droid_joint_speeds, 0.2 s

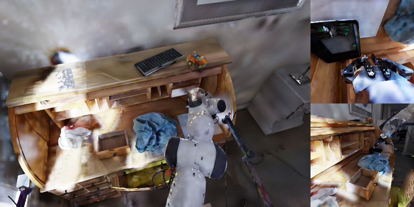R joints -33 50 -1 -80 60 145 -76, 716 -396 310, 62 17 -76, -2 98 21, 18. Camera 67 37 1334, 57 -17 -80, -27 -96 1

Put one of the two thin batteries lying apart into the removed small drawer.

[-0.03, 0.27, -0.05, 0.38, -0.04, -0.10, 0.10, 0.78]
